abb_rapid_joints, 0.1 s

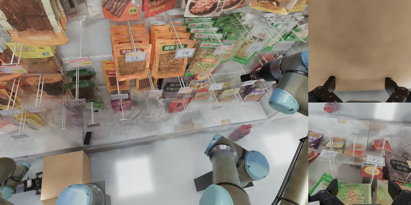R joints 48 -136 120 -101 -75 -44, 342 -407 936, 49 -9 -87, -7 99 -14, 88. L joints 149 12 60 -108 -122 -18, 214 714 44, 9 -87 -49, -100 -9 -3, 88. Camera -61 162 1539, 47 -17 -86, -19 -98 9
T_ROB_R: MoveAbsJ [47.9,-135.6,119.9,-101.0,-75.4,-44.0], vmax, fine, tool0;
T_ROB_R: g_MoveTo 87.6;
T_ROB_L: MoveAbsJ [149.0,12.4,59.6,-107.8,-121.9,-17.8], vmax, fine, tool0;
T_ROB_L: g_MoveTo 87.6;

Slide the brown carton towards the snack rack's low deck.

T_ROB_R: MoveAbsJ [49.5,-138.2,122.3,-102.5,-77.3,-44.4], vmax, fine, tool0;
T_ROB_L: MoveAbsJ [148.0,10.6,64.5,-112.8,-122.4,-18.8], vmax, fine, tool0;
